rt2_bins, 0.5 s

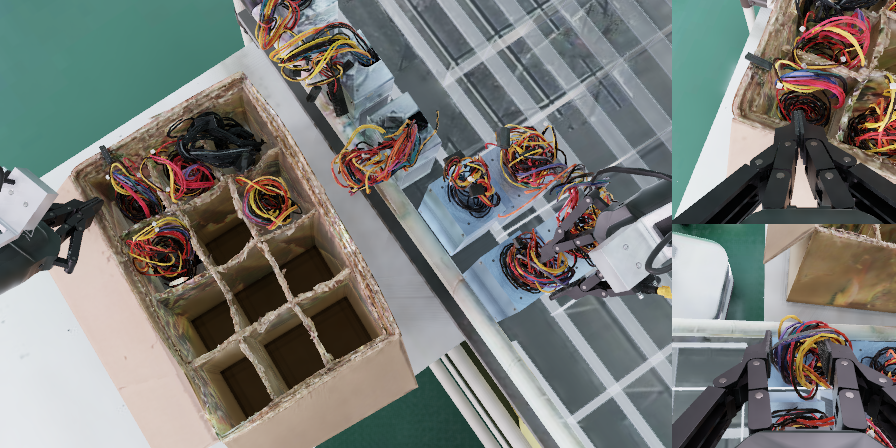R 255 -339 362, 0 61 -79, 98 17 13, 37. L 571 113 293, 30 -60 -74, -89 -45 0, 0. Camera 233 -63 1305, 19 -9 -98, -42 -91 0

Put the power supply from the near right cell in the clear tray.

0 128 128 131 127 127 128 153 128 127 130 127 127 128 255
